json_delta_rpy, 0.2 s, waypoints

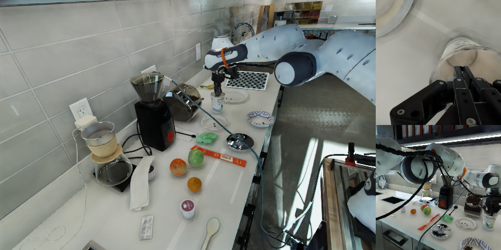R 681 -464 88, 7 -5 -100, -51 86 -8, 8. Camera 303 535 593, 43 -72 -54, -88 -47 -7

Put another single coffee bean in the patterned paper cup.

{"arm": {"position": {"x": -0.7, "y": 0.1, "z": -0.5}, "rotation": {"roll": 0.2, "pitch": 0.1, "yaw": 0.3}, "grip": 0.00}}
